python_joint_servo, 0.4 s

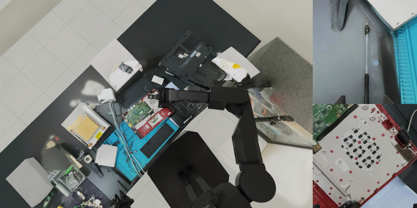R joints -67 34 87 -79 -68 7 58, 525 -138 118, 23 22 -95, 81 -59 6, 71. L joints -49 -57 0 136 52 46 -22, 215 378 122, 70 12 -71, 18 -98 0, 30. Camera 404 -21 1194, 10 -7 -99, -58 -81 0
right.servo_j([-1.176, 0.598, 1.514, -1.382, -1.191, 0.117, 1.018])
right.gripper.move(0.071)
left.servo_j([-0.857, -0.997, 0.000, 2.369, 0.910, 0.805, -0.377])
left.gripper.move(0.030)

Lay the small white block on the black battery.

right.servo_j([-1.141, 0.603, 1.437, -1.256, -1.224, 0.075, 0.963])
right.gripper.move(0.058)
